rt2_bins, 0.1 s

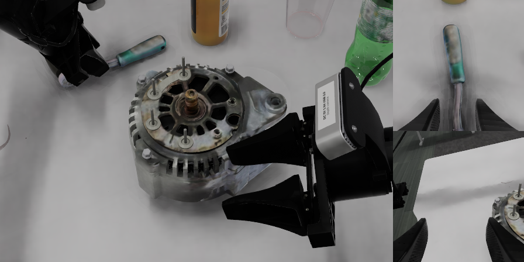R 274 -33 195, 0 94 -33, 98 -7 -20, 54. L 541 150 38, 22 -46 -86, -91 -43 -1, 32. Camera 3 -2 703, 54 2 -84, 2 -100 -1

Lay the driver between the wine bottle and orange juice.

0 128 128 128 128 128 128 111 126 132 141 128 128 128 167
